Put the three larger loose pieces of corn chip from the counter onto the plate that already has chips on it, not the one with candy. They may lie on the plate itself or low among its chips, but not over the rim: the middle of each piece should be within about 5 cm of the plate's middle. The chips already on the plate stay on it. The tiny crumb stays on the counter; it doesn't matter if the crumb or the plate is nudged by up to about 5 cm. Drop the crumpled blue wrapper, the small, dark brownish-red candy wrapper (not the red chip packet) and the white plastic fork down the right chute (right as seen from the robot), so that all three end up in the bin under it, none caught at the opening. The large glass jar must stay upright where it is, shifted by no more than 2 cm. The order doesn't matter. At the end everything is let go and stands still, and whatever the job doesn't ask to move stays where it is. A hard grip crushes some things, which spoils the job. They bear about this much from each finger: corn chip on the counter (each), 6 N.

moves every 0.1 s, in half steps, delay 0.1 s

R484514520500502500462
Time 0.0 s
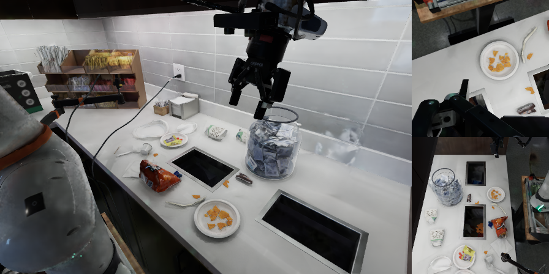C530 R516547358473595486455500589088e431476309

R466530540502506498462
R466528540502506498465
R454534551502510498475
R445536557503514495485
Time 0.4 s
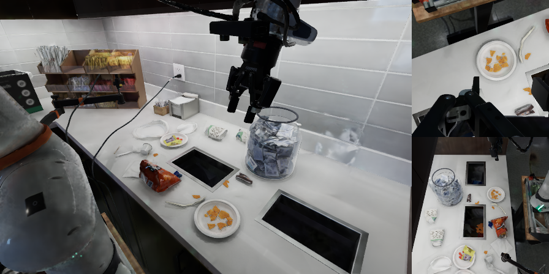C530 R514550362474595486455501589060e431476309

R438540563505516495494
R431542567505518493500
R429544565505518493500
R429544565505518493500
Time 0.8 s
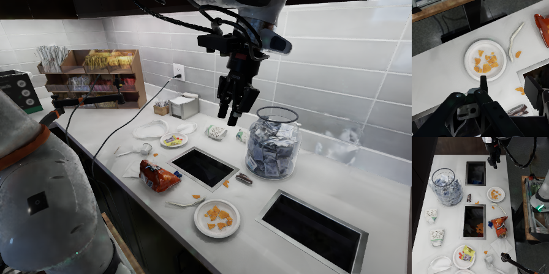C530 R507557372475596488460501592049e429476309

R430544563505518493500
R430542563505518493500
R432542562505520493500
R432542562505520493500
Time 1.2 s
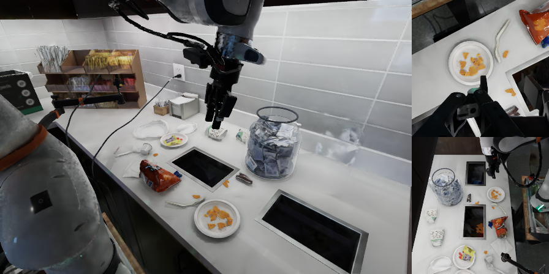C530 R498564382477597490466501594049e427476309

R432542562505520495500
R432544562505518495500
R432544562505518495500
R434544562505520495500
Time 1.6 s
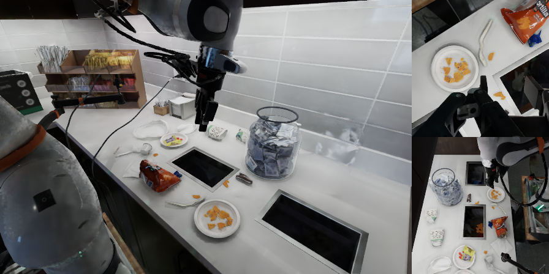C530 R490571392480598493473501596049e425476310

R434544564503520495500
R434544564503520495500
R437546565501518496500
R437548567501518496500
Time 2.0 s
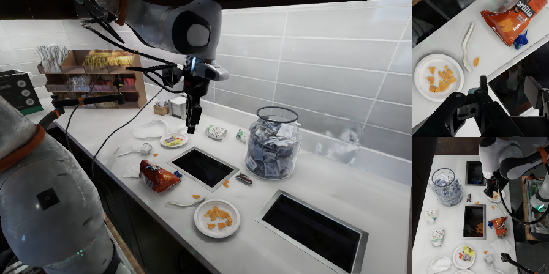C530 R481578401483598496481500598049e425476311

R438550569501518496500
R438550569502520498500
R438550569502520498500
R438548569502520498500
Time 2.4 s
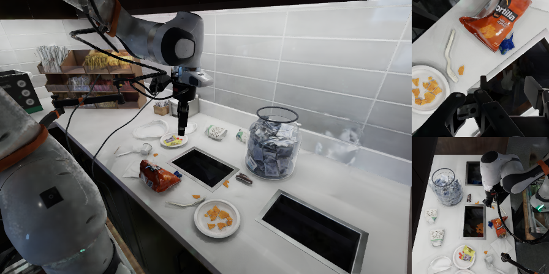C530 R472585411486599498488500599049e426476315

R438548569502518498500
R438548569502518498500
R438550571500518498500
R440548571500518498500
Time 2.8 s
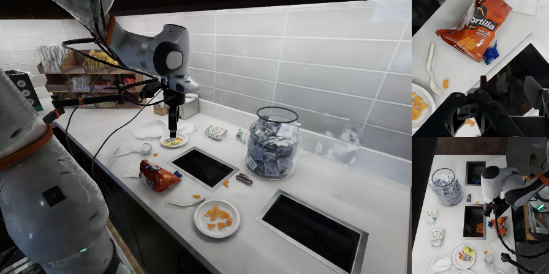C530 R463592421489599500495500600049e429476321

R442548572500518498500
R447546575497518497500
R448546577497518495500
R446548580497516495500
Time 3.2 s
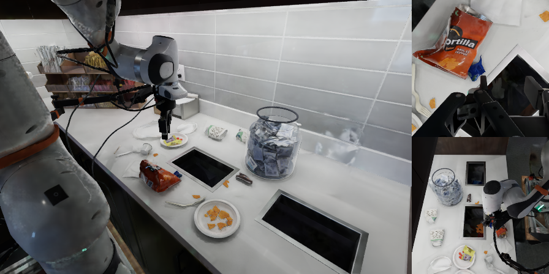C530 R454600430491600501503499600049e433477328

R446550580497516497500
R446552580497516497500
R446554580497518497500
R448558577499518496500
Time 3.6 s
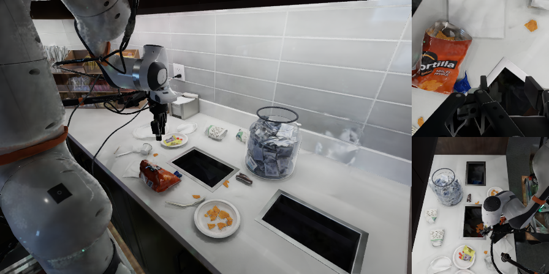C530 R446607440494600501510499599049e438480338

R449562575499518496500
R451566573497516497500
R458574567497516497500
R467578561497516497500
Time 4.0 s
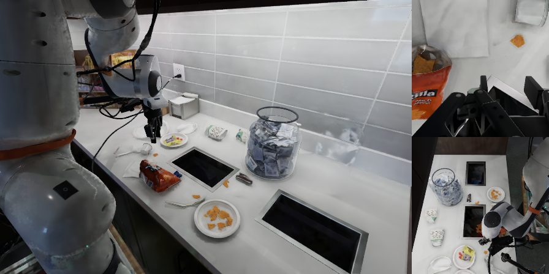C530 R438616448496600501517499598049e444485349

R475576553497516497500
R481564545497514497500
R489554535499512496500
R494544528499510494500
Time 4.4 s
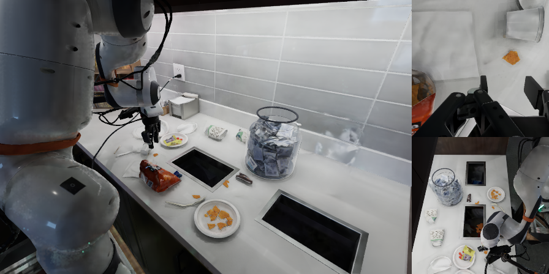C530 R434626454497600500524500597049e446491359

R499536521499508494500
R500528518499506496500
R502524516501504496500
R504520516501504496500
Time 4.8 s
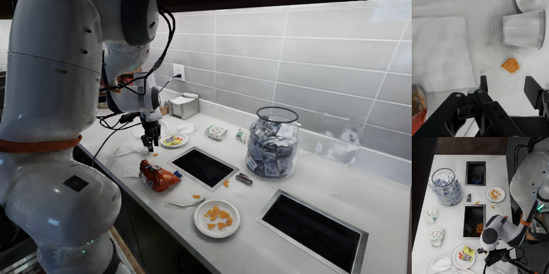C530 R433632456498600500526501596049e447494363

R503520514501504496500
R501520514499504496500
R501518512499504496500
R501514512
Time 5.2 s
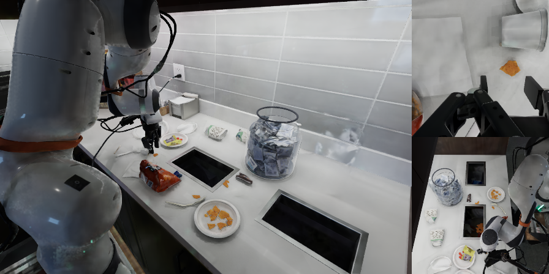C530 R432635456498600500527501596049e447496365

R503508512
R503504512
R505502511
R504502509
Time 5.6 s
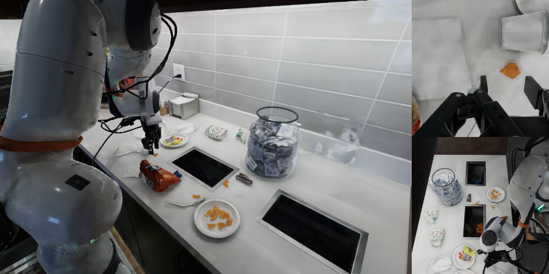C530 R432636456498600500527501596049e447497366

R504502509
R502502508
R501502504
hold
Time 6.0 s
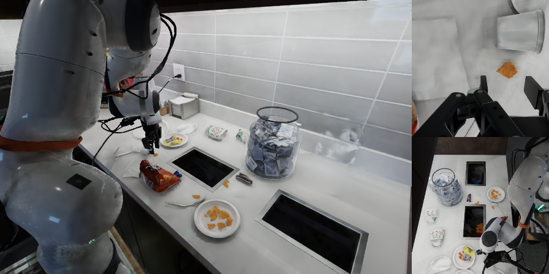C530 R433636458499600500528500596049e447497366

hold
hold
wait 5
R498510502500500500493
R498520509500500500493
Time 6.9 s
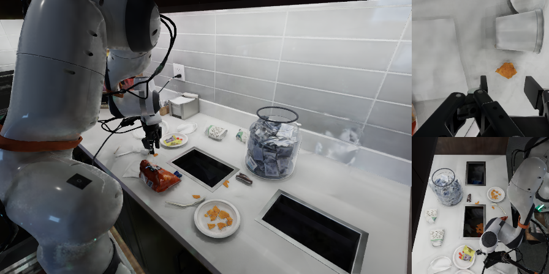C530 R433636458500600500528500596048e447498367

R496520509500500500495
R496526511
R497526513
R496522511
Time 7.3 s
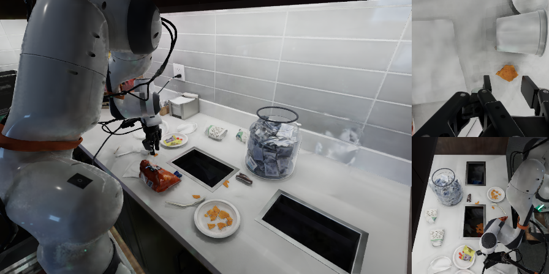C530 R433639458500600499528501596042e447499368

R496522511
R496520511
R496516511
R496512511
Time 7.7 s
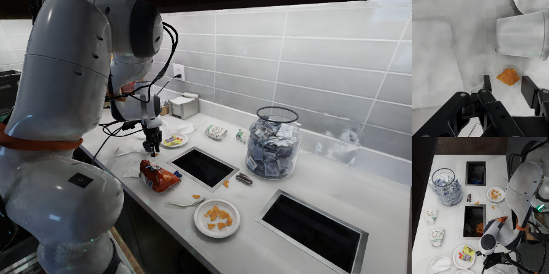C530 R432641458500600498528502596042e447501370

R496510511
R498508509
R498508509
R498508509
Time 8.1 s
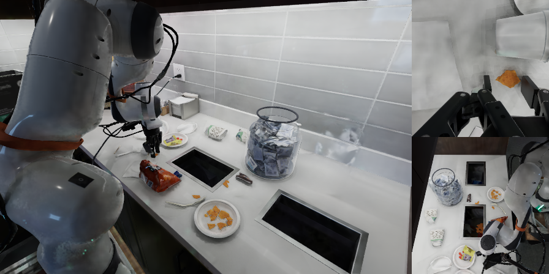C530 R432642458500600498528502596042e447501371

R496508509
R496508509
R496508509504502501494
R496508509504502501494
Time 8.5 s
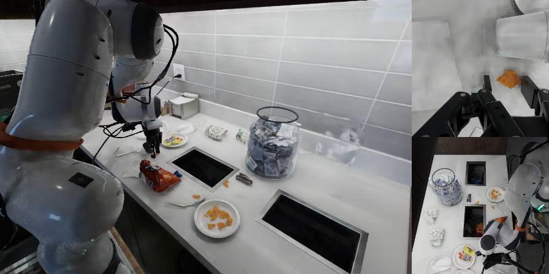C530 R432643458500600498528502596041e447502371

R498508509
R498508509
R498508509
R498508509
R496508509
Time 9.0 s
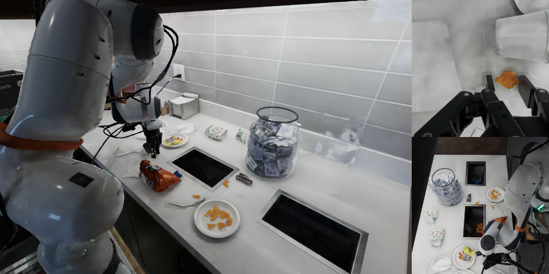C530 R433643459501600498529502596036e447502371

R497508507
R497508503
R498506500
R498506498
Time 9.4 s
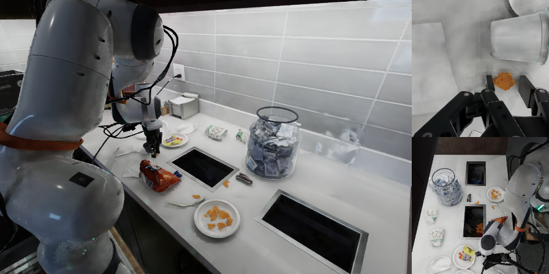C530 R432643460500600500529500596036e447502371

R498506498
R497506497
R497506497
R497506497
R497506497
R497506497
R497506497
R497502497
R497498497
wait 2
R499498496500498500494
R499498496500498500494
R499498496
R499498494
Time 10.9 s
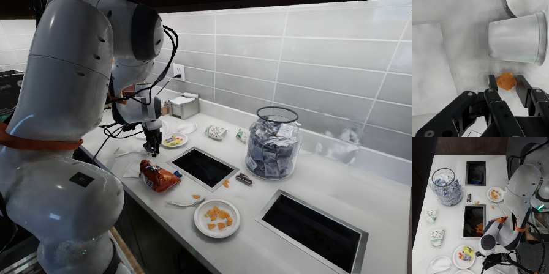C530 R432643460500600501529499596030e447502371

R499498494
R499498494
R499498494
R499498494
R499498494
R499500494
R499498494
R499500494
R499494494
R499488494
R499470494
R499452494
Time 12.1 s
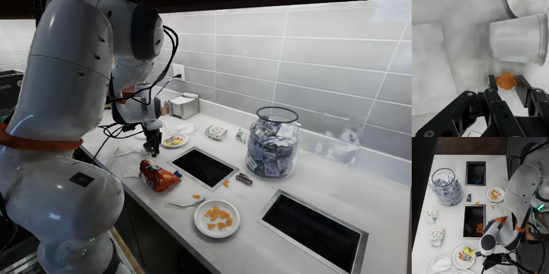C530 R432643460500600500528499596030e447502371

R501452496
R506454499
R508462500
R510470500
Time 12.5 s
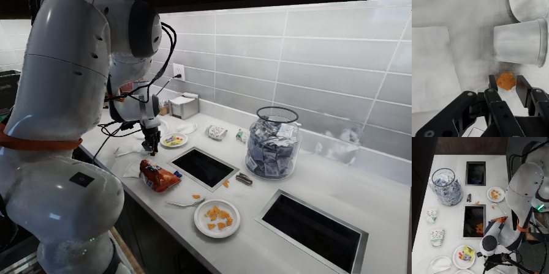C530 R431641459501600500527500596030e446500370

R508476500
R506484501
R502494500
hold
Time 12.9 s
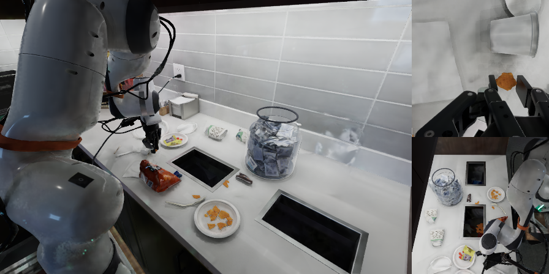C530 R432637459501600500528500596030e446498368

R496504501
R497504503
R499502504
R499502504
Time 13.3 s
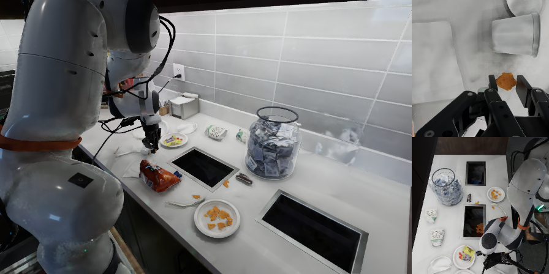C530 R432637459500600500528500596030e446498368

R499502504
R499502504
R499502504
R501502504
R499502504
R508474492
R516444482
R534434460
R549432434
R558438413
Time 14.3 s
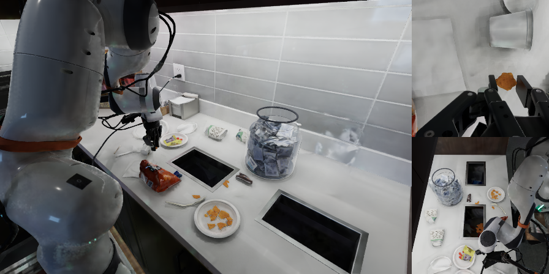C530 R434632458499600500529500596030e446496365

R543458425
R544470420
R543478419
R552482412
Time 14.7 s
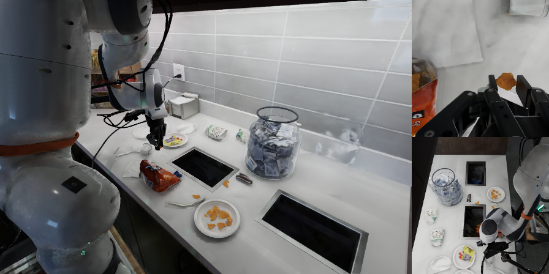C530 R441627449499600499529501596030e446489356

R542484433
R544486431503498497500
R545488428
R551490419
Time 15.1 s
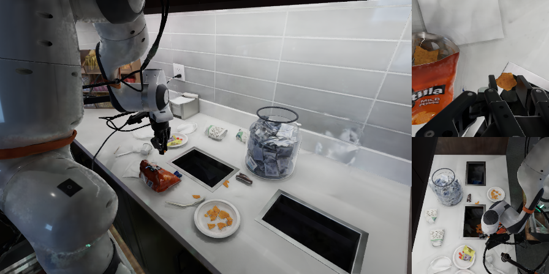C530 R448626439499600498528502596030e445485350

R541490435
R547488434505498497500
R550488429505498497500
R558488421505498497500
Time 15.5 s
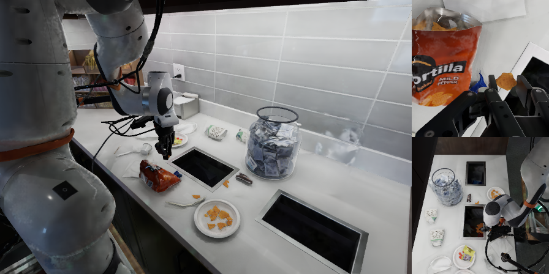C530 R454626430499600498528502596030e444483344

R547488436505498497500
R549486434505498495500
R550486431505498495500
R556488422503498495500
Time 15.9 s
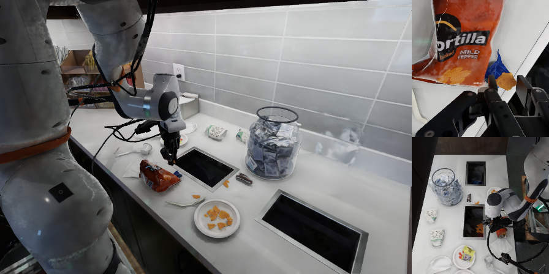C530 R461626420498600498527502596030e443481339

R546488438
R547488436505498497500
R549488434505498497500
R557488424505498497500
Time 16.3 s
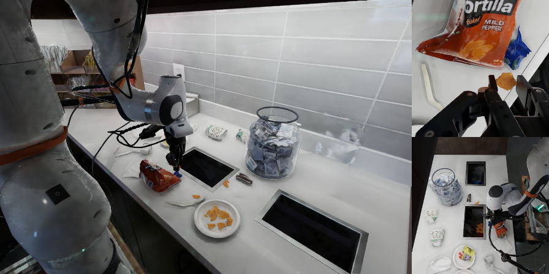C530 R468626411498600498527503596030e441479334

R548488440505498495500
R550488438505498495500
R549488434505498495500
R555490424503498495500
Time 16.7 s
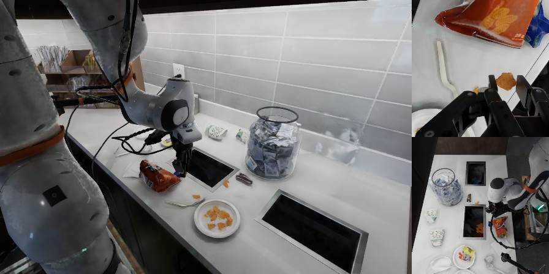C530 R475626402498600498526502596030e440478330

R544488441503498495500
R548488438503498495500
R549488436505498495500
R557490426505498495500
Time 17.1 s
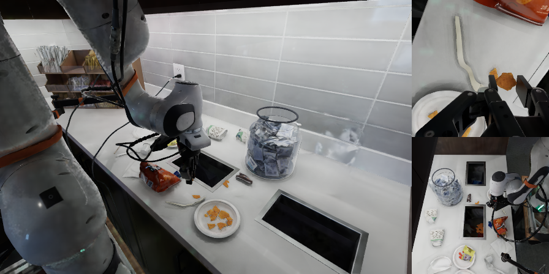C530 R482626393498600498526503597030e439477326

R544490441505500495500
R546492438
R547494436
R555498426
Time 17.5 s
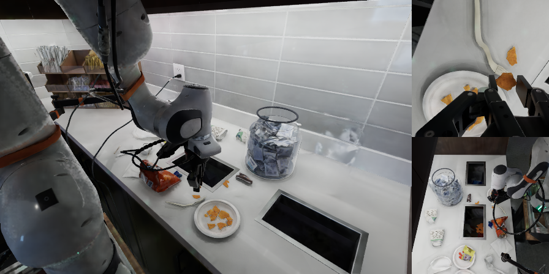C530 R489626384498600498526502597030e438477323

R542496441
R544504441503496495500
R546512438503496495500
R546514440501496496500
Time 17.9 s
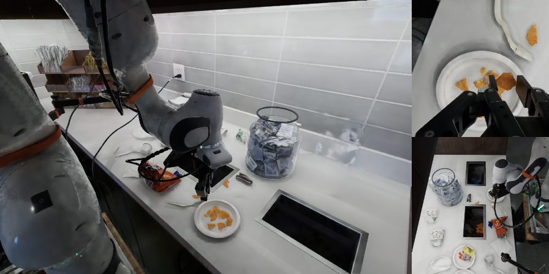C530 R495627375498600499526501597030e439476321

R545528443
R540538452499496496500
R536544459499496496500
R528546469499496496500
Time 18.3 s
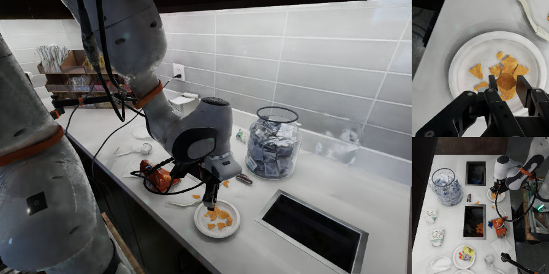C530 R500630367498600500526500596030e442477321

R522544479499496496500
R517540486499496496500
R516534488499496496500
R515524493
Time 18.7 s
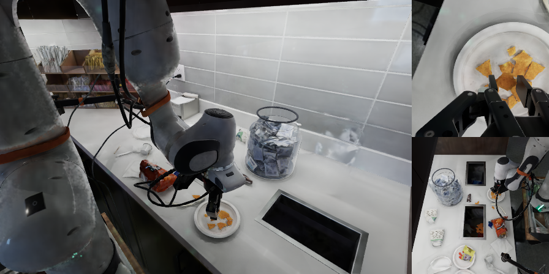C530 R502636364498600500526500597030e448478325

R515520495
R516518496
R516520496
R516518496
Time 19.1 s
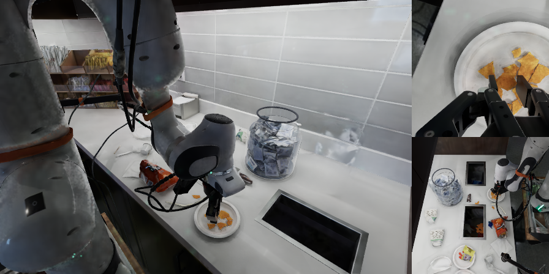C530 R502639363499600500526500597030e451479327

R516514498
R516512498
R516508500500498498509
R516506500502498498509
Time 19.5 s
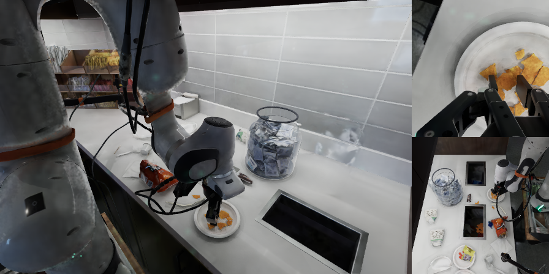C530 R502640363499600500525501597031e453480328

R516504500501498496506
R516502500
R515502501
R515502501
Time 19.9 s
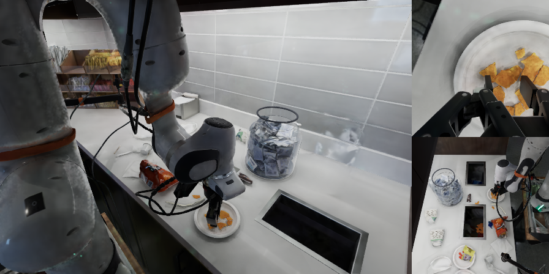C530 R502641363499600500525500597039e453480329

R512502499
R508502500
R506502501
hold
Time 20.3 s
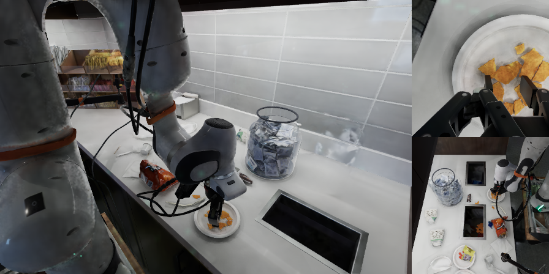C530 R504641363500600500525500597039e454480329

hold
hold
hold
hold
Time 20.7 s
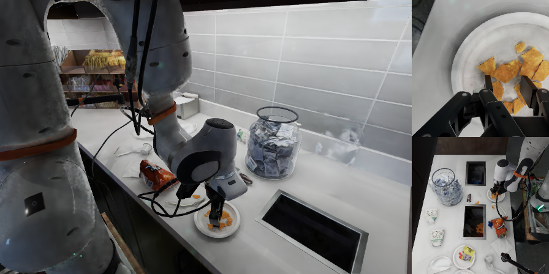C530 R504641363500600500524500597039e454480329

R496472501
R492446502500500500500
R474414510500498502492
R455386518500498502492
R431394530
R408412537500498498500
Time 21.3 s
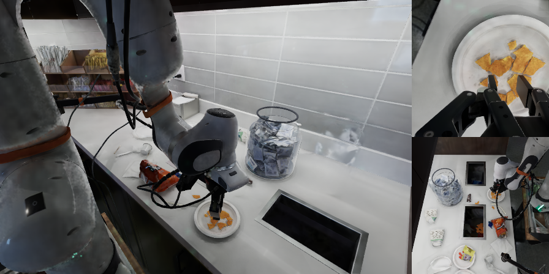C530 R503633365499600500522500597031e447478324

R401438533
R396466528
R404482522500500500500
R414490519
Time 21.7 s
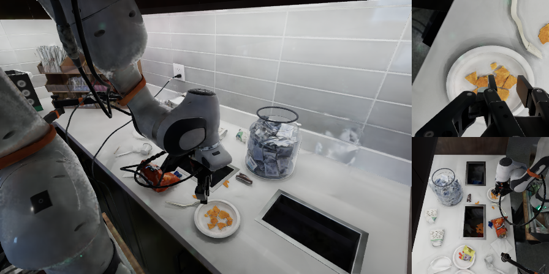C530 R493625371501600499520500598031e434476316

R424494517
R443494511
R451498509
R456500506
